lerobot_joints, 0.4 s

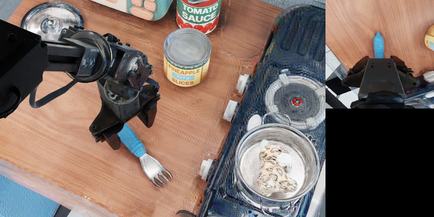R joints 2 16 38 3 35 -68, 267 7 43, 1 -1 -100, 92 -40 1, 42. Camera 22 -177 666, 41 22 -88, 47 -88 0
{"j1.pos": 2.2, "j2.pos": 16.0, "j3.pos": 37.8, "j4.pos": 3.5, "j5.pos": 34.6, "j6.pos": -67.8, "grip.pos": 80}

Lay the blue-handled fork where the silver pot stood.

{"j1.pos": 2.1, "j2.pos": 23.4, "j3.pos": 37.1, "j4.pos": 4.3, "j5.pos": 27.9, "j6.pos": -68.7, "grip.pos": 73}
